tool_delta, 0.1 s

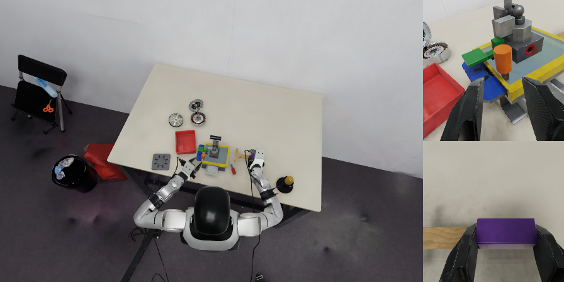R 259 1138 527, 13 50 85, 98 3 -17, 50. L -50 1068 468, 60 21 78, 77 15 -63, 34. Camera 1193, 2 88 48, 100 -2 0

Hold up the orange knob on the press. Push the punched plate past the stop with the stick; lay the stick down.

R477507523498502498458 L500505493501505547501
